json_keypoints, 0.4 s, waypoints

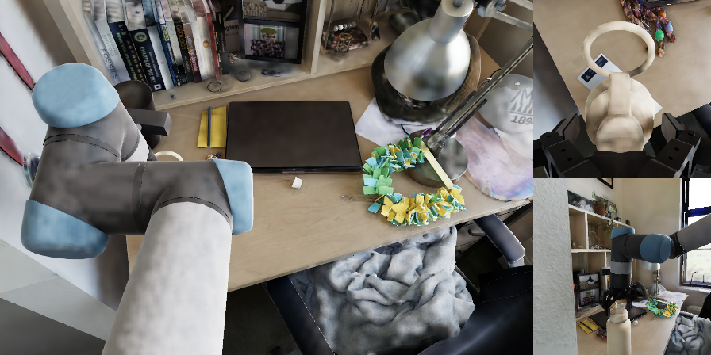R 372 296 235, 13 3 -99, 23 -97 0, 85. Camera 154 1 787, 50 20 -84, 37 -93 0
{"arm": {"points": [356.2, 292.2, 353.9, 359.7, 347.2, 235.0, 383.9, 245.1, 234.9]}}

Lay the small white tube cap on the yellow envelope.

{"arm": {"points": [356.3, 287.2, 393.5, 359.6, 342.2, 274.6, 383.9, 240.0, 274.5]}}
